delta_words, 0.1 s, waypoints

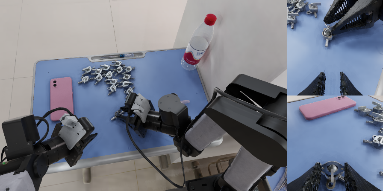R -15 602 235, -86 39 32, 35 0 94, 30. L -100 579 162, 63 56 53, 65 -1 -76, 20. Camera 634, 8 89 45, 100 -9 0

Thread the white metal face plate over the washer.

R left 1 away 1 tipaway 0 close 3 L right 0 tipaway 0 close 1
